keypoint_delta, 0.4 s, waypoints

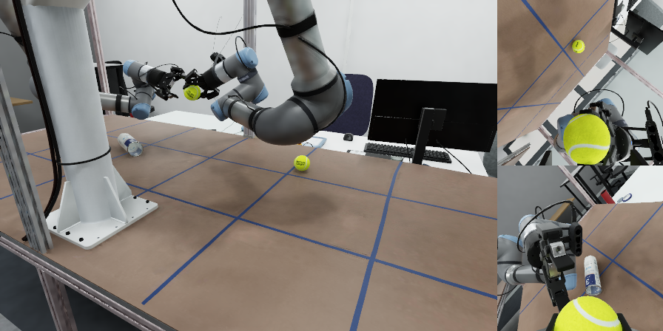R -236 194 1266, -77 48 43, 64 65 41, 68. L -271 180 1284, 85 21 -48, 47 -73 50, 88. Camera 520, 0 38 93, 100 -1 0

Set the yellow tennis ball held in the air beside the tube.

R480496511526526517475474484 L519508489500500500500500500
